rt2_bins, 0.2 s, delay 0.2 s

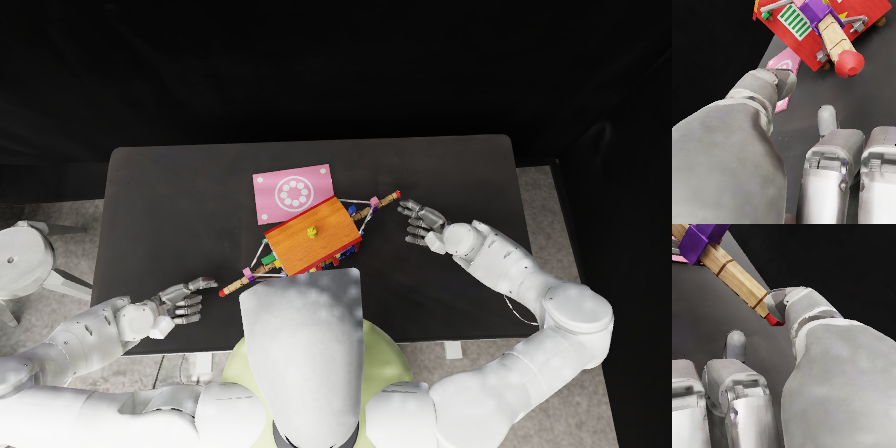R 495 -222 96, 53 85 0, 3 -2 100, 30, tips -42 -73 200, -38 -109 198, -20 -74 103, 1 -77 96, 20 -84 87. L 306 263 95, 30 -95 1, 1 0 -100, 29, tips -46 73 199, -43 111 199, -20 74 102, 0 76 96, 18 82 86. Camera 58 -20 1217, 33 -2 -94, -3 -100 1

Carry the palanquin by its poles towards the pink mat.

0 130 127 129 125 125 129 169 128 128 128 128 128 128 128 128 128 128 128 128 128 128 128 128 128 128 128 128 128 170 128 128 128 128 128 128 128 128 128 128 128 128 128 128 128
